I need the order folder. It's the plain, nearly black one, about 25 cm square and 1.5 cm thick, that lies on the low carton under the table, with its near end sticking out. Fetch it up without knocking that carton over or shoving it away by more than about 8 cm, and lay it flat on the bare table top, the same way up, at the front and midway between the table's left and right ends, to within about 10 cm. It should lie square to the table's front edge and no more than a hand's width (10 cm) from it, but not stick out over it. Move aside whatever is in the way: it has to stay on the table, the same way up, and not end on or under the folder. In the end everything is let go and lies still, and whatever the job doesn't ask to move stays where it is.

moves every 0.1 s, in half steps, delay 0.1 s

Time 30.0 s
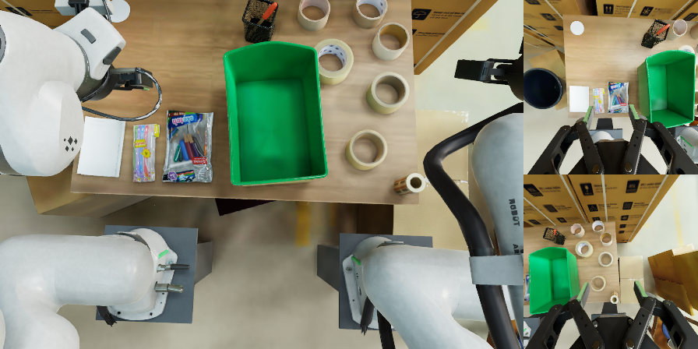C581 R589642316501588548600501496085e570599167 L434664315505596528600494502070e419591178

L592558507486496493500
L592558507484496493500
L594558508484496493492
L596556510484496493492
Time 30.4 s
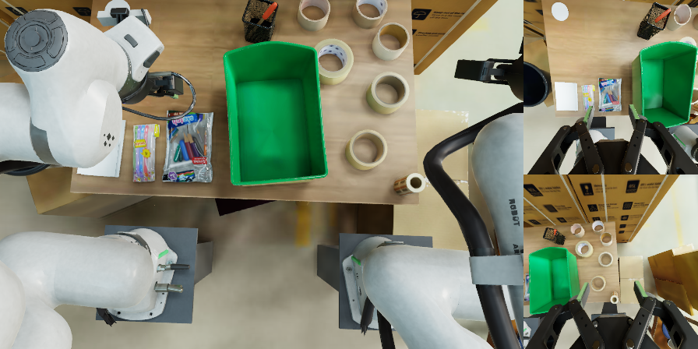C581 R589642316501588548600501496085e570599167 L445673314507598521600492504069e419585186

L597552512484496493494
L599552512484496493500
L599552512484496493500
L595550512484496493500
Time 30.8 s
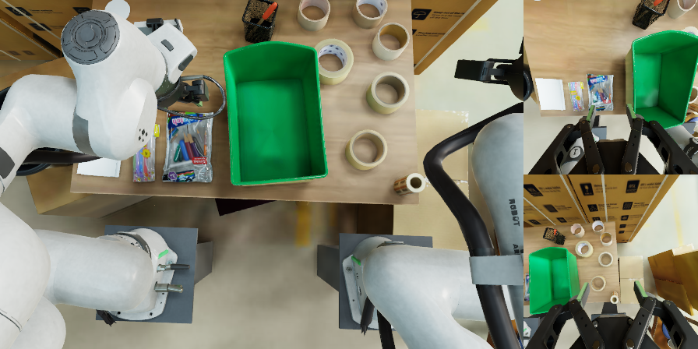C581 R589642316501588548600501496085e570599167 L457682314508599513599491505062e419579196

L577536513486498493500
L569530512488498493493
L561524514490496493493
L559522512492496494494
